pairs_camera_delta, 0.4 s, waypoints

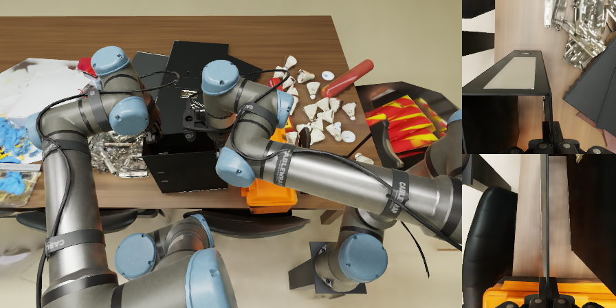R -34 -5 813, -6 48 87, -8 -87 48, 4. L -219 -51 844, 11 47 88, -10 -87 48, 4. Camera 993, -1 -48 -88

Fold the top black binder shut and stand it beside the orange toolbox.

R: rotation rx=+0.0 ry=+0.1 rz=-0.2 grip=+24 | L: position x=-2 y=+0 z=+0 rotation rx=-0.1 ry=+0.0 rz=+0.0 grip=+24
